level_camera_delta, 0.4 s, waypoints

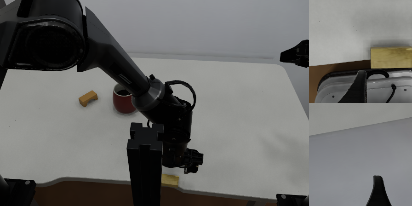R 320 352 506, -43 58 69, -90 -37 -25, 47. L 37 568 360, 2 98 21, 99 2 -14, 77. Camera 653, 0 70 72, 100 0 0

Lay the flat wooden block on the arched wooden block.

R500500500500500500501 L500569503500501500501
